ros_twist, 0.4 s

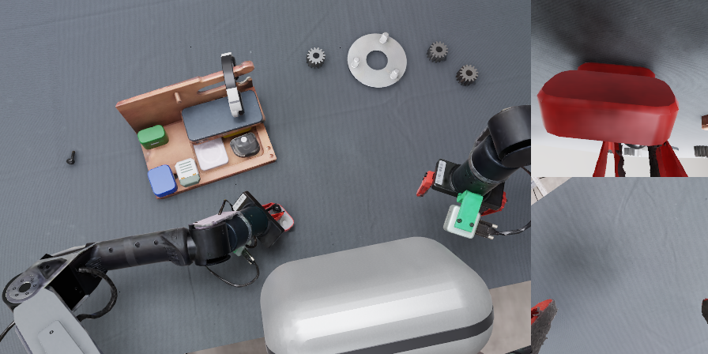R 256 -263 204, -16 9 -98, 52 86 0, 98. L 334 25 48, 27 -56 -79, 86 51 -6, 17. Camera 165 84 1024, 24 -5 -97, -21 -98 0

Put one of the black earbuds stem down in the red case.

right_twist: {linear: {x: 0.000, y: 0.000, z: 0.000}, angular: {x: 0.00, y: 0.00, z: 0.00}}
right_gripper: {position: 0.099}
left_twist: {linear: {x: 0.000, y: 0.000, z: 0.000}, angular: {x: -0.01, y: -0.01, z: -0.01}}
left_gripper: {position: 0.030}
